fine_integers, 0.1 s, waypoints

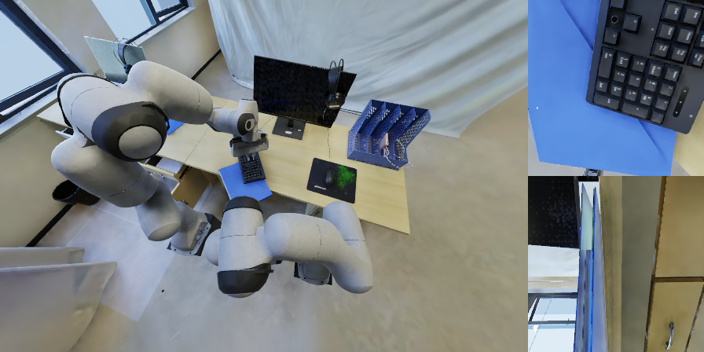R 112 13 -12, 93 37 0, -1 2 -100, 46. L 359 77 191, -43 -7 -90, 59 -78 -22, 0. Camera -90 -80 867, 46 9 -88, 19 -98 0
11210,1256,-1207,-13522,9424,-9065,4610,35910,7683,19116,-28135,-10063,6794,0

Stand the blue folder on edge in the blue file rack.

11261,994,64,-13724,9164,-9210,4819,35178,7516,20009,-28004,-10594,7462,0
